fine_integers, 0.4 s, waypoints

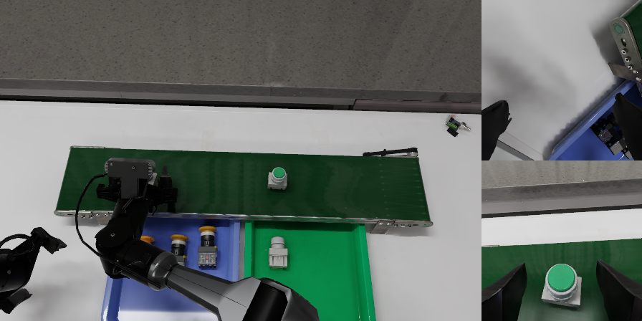R 406 168 114, 89 -2 -46, -3 -100 -2, 66. L 216 334 93, 31 -19 -93, 75 -56 36, 99. Camera 17 -7 871, 48 -1 -88, 1 -100 2
40565,16768,11419,-26815,576,-16295,6608,21588,33408,9305,25097,12660,2838,9911

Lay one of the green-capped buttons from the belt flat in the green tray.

40386,16655,11573,-27286,695,-16527,6177,21594,33416,9329,25096,12645,2846,9964
